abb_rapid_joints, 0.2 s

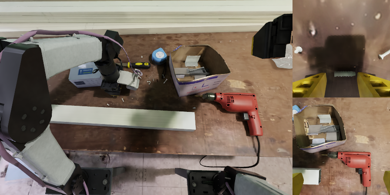R joints -12 77 99 -82 -6 -11, 279 -273 321, 51 0 -86, 1 -100 1, 94. L joints -14 114 75 -50 3 82, 345 135 19, 0 -5 -100, -99 11 -1, 36. Camera 62 -3 552, 41 3 -91, 2 -100 -3
T_ROB_R: MoveAbsJ [-12.4,76.8,98.7,-82.1,-6.1,-11.3], vmax, fine, tool0;
T_ROB_R: g_MoveTo 94.4;
T_ROB_L: MoveAbsJ [-14.3,113.6,74.6,-50.1,2.7,82.0], vmax, fine, tool0;
T_ROB_L: g_MoveTo 36.2;

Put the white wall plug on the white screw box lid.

T_ROB_L: MoveAbsJ [-14.1,114.5,74.5,-50.0,3.1,82.2], vmax, fine, tool0;
T_ROB_L: g_MoveTo 34.8;
